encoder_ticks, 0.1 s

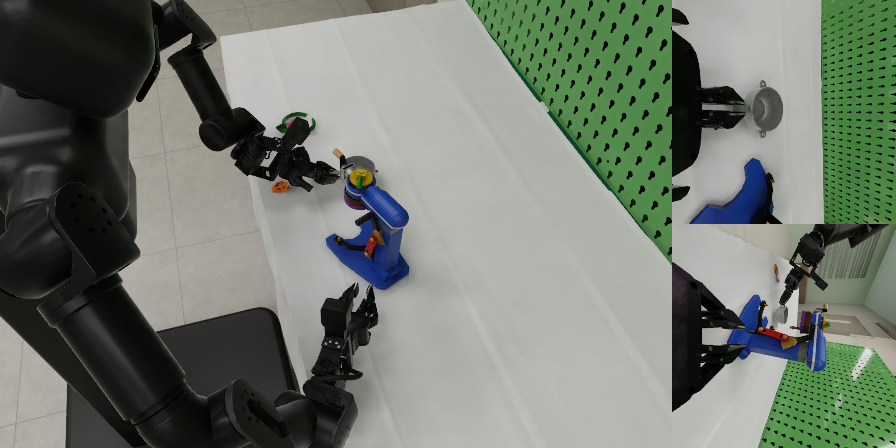R joints -34 -45 93 -66 -45 -47 8, 432 -112 75, 53 83 -17, 85 -51 14, 21. L joints -43 59 -106 -100 73 -25 45, 451 253 42, 86 -5 -51, -5 -100 0, 10. Camera 242 -662 1050, 14 60 -79, 97 -23 0
1666,1541,3108,1295,1536,1517,2141,21,1556,2719,847,905,2883,1766,2560,10

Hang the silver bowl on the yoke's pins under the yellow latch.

1666,1541,3108,1295,1536,1517,2141,22,1525,2759,852,837,2886,1798,2578,0
